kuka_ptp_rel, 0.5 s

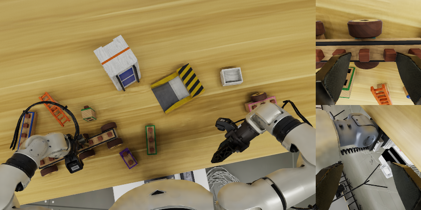R joints -37 -81 70 -4 68 53 68, 103 -176 138, -44 69 -57, 30 -49 -82, 63. L joints -56 76 -92 -1 39 -38 -39, 202 228 70, 0 -1 -100, -21 98 -1, 57. Camera 126 -11 894, 19 -4 -98, -18 -98 0

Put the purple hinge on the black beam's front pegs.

R: GRIP(64.0)
L: PTP_REL {A1 -4.74, A2 3.34, A3 0.76, A4 -8.56, A5 -12.11, A6 1.65, A7 -10.60}
L: GRIP(57.3)
